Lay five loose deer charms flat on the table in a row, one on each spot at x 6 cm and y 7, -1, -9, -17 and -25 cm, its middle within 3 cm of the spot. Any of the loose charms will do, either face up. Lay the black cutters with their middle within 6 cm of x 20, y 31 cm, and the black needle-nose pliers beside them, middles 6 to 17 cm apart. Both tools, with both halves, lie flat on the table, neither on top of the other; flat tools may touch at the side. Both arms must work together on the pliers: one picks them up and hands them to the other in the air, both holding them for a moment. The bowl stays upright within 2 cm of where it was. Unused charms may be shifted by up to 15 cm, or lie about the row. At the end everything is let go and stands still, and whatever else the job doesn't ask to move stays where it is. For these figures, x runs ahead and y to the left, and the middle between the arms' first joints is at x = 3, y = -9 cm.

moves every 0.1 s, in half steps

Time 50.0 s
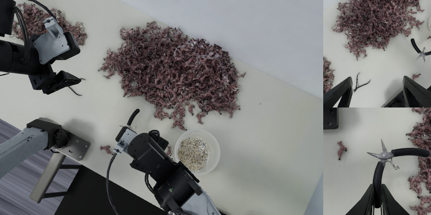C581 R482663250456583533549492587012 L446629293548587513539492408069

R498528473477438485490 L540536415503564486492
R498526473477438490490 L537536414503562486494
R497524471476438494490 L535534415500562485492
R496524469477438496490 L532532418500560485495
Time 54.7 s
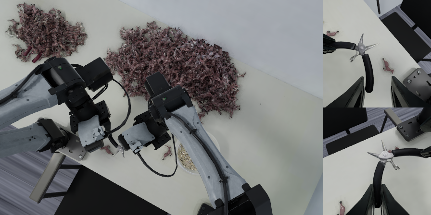C581 R481662248443570457442502581012 L459659252526577441411496455038

L523512508506494493500
L521516505506496493500
L519518505505496491500
L520518507505494491500
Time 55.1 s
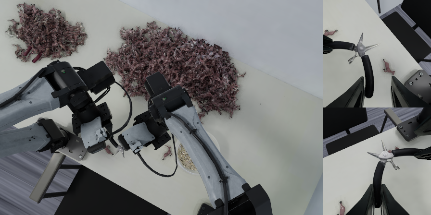C581 R481662248443570457442502581012 L460661251525577441411495455038

L521512509505496491500
L522504511505496491500
L520500512505496491500
L517500510505496491500
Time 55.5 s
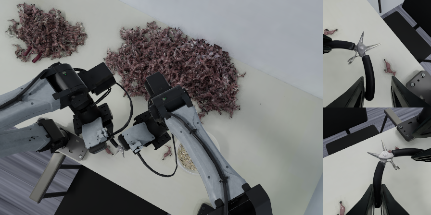C581 R481662248443570457442502581012 L460662251526577442411496454038

L517500510505496491500
L515500511505498491500
L512500508504498494500
L509500505
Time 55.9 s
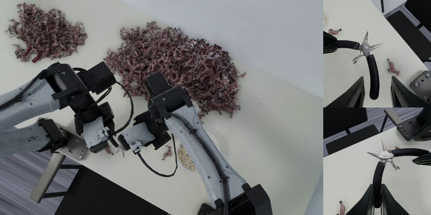C581 R481662248443571457442502581012 L462662252529577443412499453038

L506500504
hold
hold
L500500500500500500491
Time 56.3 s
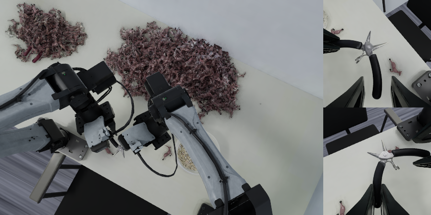C581 R481662248444571458442502581012 L462662252529577444412500453036

L500500500500500500491
L500500500500500500482
L500500500500500500482
L500500500500500500484
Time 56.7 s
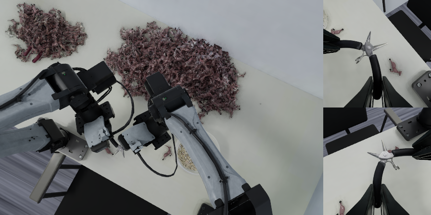C581 R481662248443571458442502581012 L462662252530577444412500453014

L500500500500500500489
L500500500500500500490
L500500500500500500494
L500500500500500500494
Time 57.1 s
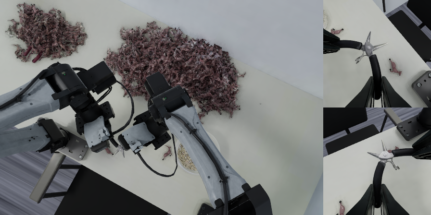C581 R481662248443571458442502581012 L462662252529577444412500453013

L500500500500500500494
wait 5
R500500500500500500514
R500500500500500500514
R500500500500500500512
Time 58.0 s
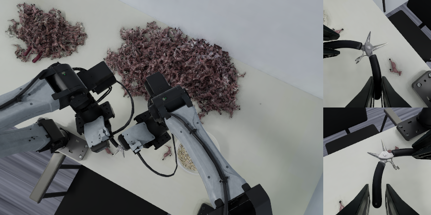C581 R481662248443571458442502581024 L462662252530577444412500453013

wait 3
R509484505
R518468512
R541466522498516494500 L490502513499492503490
R565472528494530490500 L482506524500484504490
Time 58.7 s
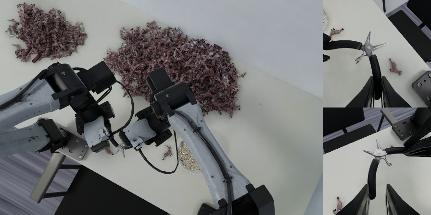C581 R483660252441571461444500583025 L462662253530577445413500451013

R579488520489542483500 L472512533498478507490
R579490514488550481500 L464516534499478509490
R569488516493552483500 L461518531499478509490
R560486526499554486500 L458518530499480509490
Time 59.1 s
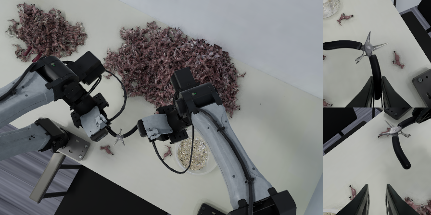C581 R495662254439573468466512593025 L459664260538578450422498438013

R556492532499554486500 L458518525499478509490
R554496532499556486500 L458518525500476511490
R549496532499556486505 L458518523500476511490
R547494531499556486505 L458518525502476510490
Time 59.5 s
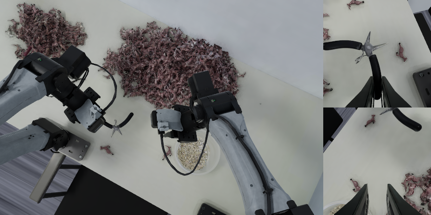C581 R503664257438576480492519598028 L454667265544578456434496425013

R542490531500556485505 L457522528502480510490
R540490529500558485500 L457524528502484510490
R537490528500558485500 L458526530502486510490
R535488529500558485500 L458528530501486508490
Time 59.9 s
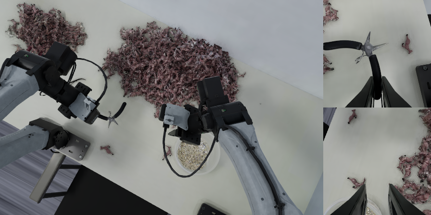C581 R508666258441580492518524595031 L449669271548580464445495416013

R534488532502560484500 L459532527500484506490
R534490532502560482500 L461532526502484506490
R539492532503562481500 L464532523503482503490
R544492534504562483500 L466532522504480500490
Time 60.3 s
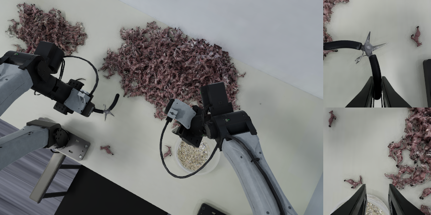C581 R512668260447585502545526586031 L444673276552580472458495409013

R551494536506562483506 L469532519504480499490
R557494540507562484506 L471530518503480497490
R560496543507562484500 L475530518504478494490
R560496543506562483500 L478530520503476490490
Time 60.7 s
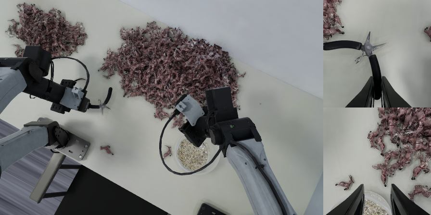C581 R519671262456589511568525569037 L440677279557580482473497404013

R557496540504562483500 L485534517502480488490
R553496537504562483500 L493536514502482488490
R550496534503562481505 L503538507503492490490
R549494532502562482505 L509538505504498494490
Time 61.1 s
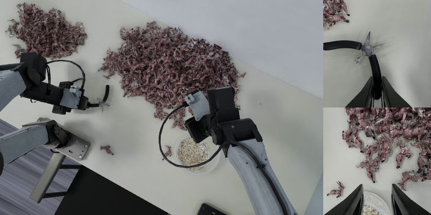C581 R524674265468593516585521548040 L438683280561578487482498402013

R544494530501562480500 L509526505
R542496529501562480500 L506514504
R539498528501562480500 L505506502
R534500527501562480500 L504504499
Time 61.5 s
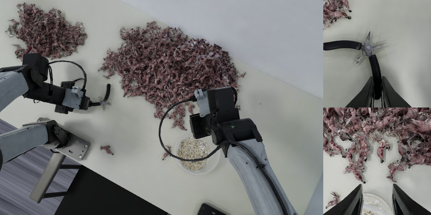C581 R529675266480596519596516522041 L438685282561578490482502402013

R530504527502560478500 L504502494494498496490
R528504528502560478500 L503502492492498497490
R529502529504562477500 L503502492495498498490
R531500529506560478500 L502500495
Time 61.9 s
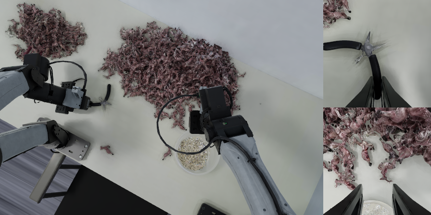C581 R532678267493598518600508496041 L439686281562577489482500402013

R527496524508546482500 L500500496
R522496523509534484500
R518496523509526486500
R515500522508522488500
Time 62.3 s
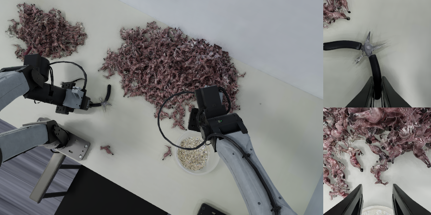C581 R534680267500598518598504480041 L439686281563577489483500402013

R513502523510518487500
R513498523511516489500
R511494522511512489500
R511490522512508491500
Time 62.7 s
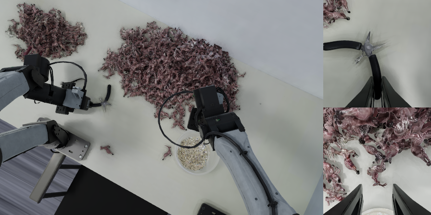C581 R534682267502599516597502475041 L439686281563577489483500402013

R509490522512506491500
R509490522512506491500
R509490522512504491500
R508490520510504492500
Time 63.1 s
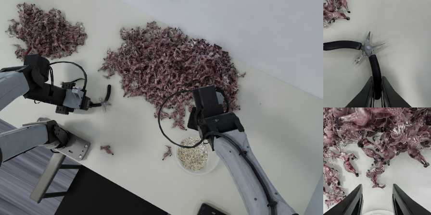C581 R535682268505598518597500474041 L439686281563577489483500402013

R506492515507502495500
R503492512
R499494509
R498496507
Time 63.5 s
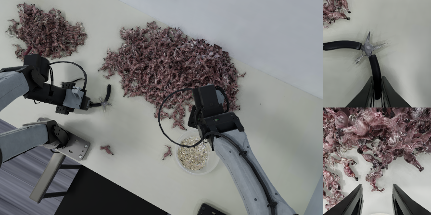C581 R536681270507598521596499473041 L439686281563577489483500402013

hold
hold
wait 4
R500506500 L500500500497502499514
R500512504 L500500500497502499514
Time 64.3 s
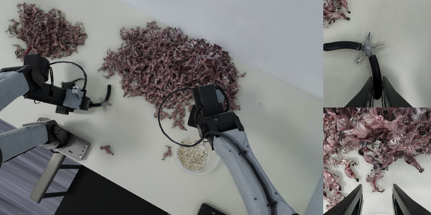C581 R536681270507598521596499473041 L439685281563577489483500402019

R500516506 L496488500498502501511
R501518508 L491476504
R501510508 L486462508501502504500
R502504506 L481452518507502508500
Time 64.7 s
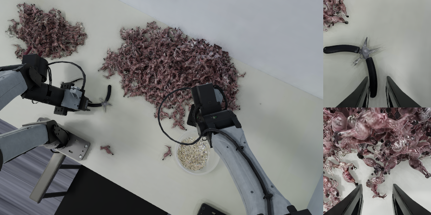C581 R535683271507598520596498473041 L439682280563576487483498402025

R501502504 L478444521510504520500
L477442518509504529500
L472436516510502537511
L470434510508498538511
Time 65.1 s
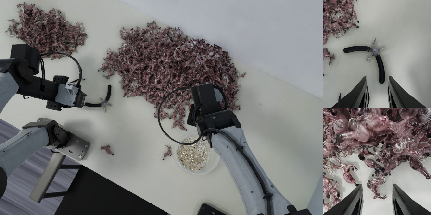C581 R535683271507598521596499473041 L437672283556583493480505402033

L471454507505494530506
L471460503504492526500
L470466501503492525500
L472460507509492522500
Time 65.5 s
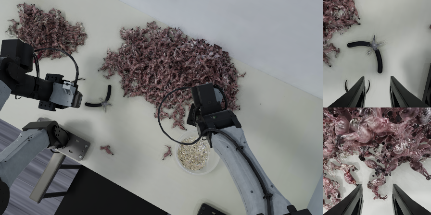C581 R535683272507597521596499473041 L435666283548588496481506402035

L474462510511492522500
L478474511507494519500
L480478510507494517500
L479480513510494515500
